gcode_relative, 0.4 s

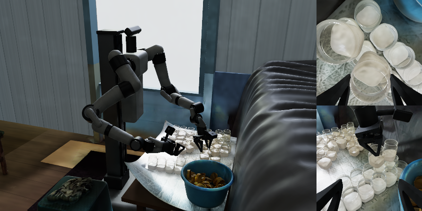R 355 -193 233, 56 79 -27, 82 -58 0, 74. L 486 -51 155, 23 -21 -95, -69 -72 0, 52. Base. Camera 616 -1583 978, -24 91 -34, 97 26 0

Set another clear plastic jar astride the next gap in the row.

T1 G91 G1 X0.0 Y0.0 Z0.0 A0.0 B0.0 C0.0 S73.9
T2 G91 G1 X-0.8 Y-0.4 Z26.6 A-0.5 B-0.5 C-0.1 S68.5
